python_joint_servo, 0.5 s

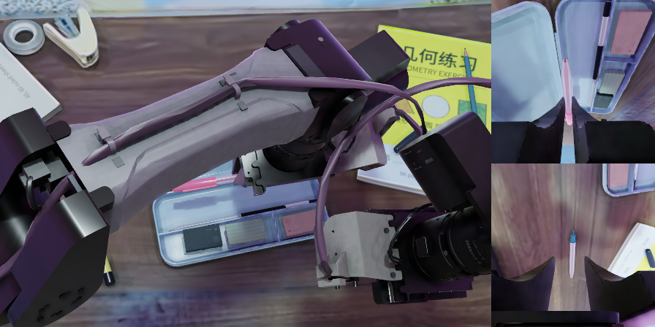R joints 33 61 41 -55 -10 -60, 157 -208 77, 11 29 -95, 99 5 13, 39. L joints -57 137 124 -76 -8 24, 271 -37 58, 12 6 -99, -98 -16 -13, 8. Camera 1 11 699, 41 -7 -91, -4 -100 6
right.servo_j([0.570, 1.060, 0.711, -0.963, -0.183, -1.048])
right.gripper.move(0.039)
left.servo_j([-0.996, 2.395, 2.173, -1.325, -0.137, 0.412])
left.gripper.move(0.008)

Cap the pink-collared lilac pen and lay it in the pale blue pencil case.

right.servo_j([0.529, 1.066, 0.718, -0.982, -0.204, -1.071])
right.gripper.move(0.040)
left.servo_j([-0.986, 2.423, 2.128, -1.248, -0.130, 0.397])
left.gripper.move(0.000)
